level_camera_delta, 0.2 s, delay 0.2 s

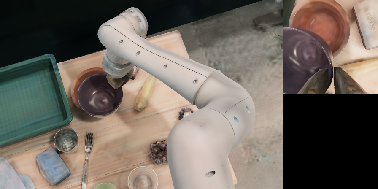R -83 1114 465, -13 98 -12, 69 18 70, 8. Camera 1248, 0 93 35, 100 0 0

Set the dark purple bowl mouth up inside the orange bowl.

R483506534499533501492
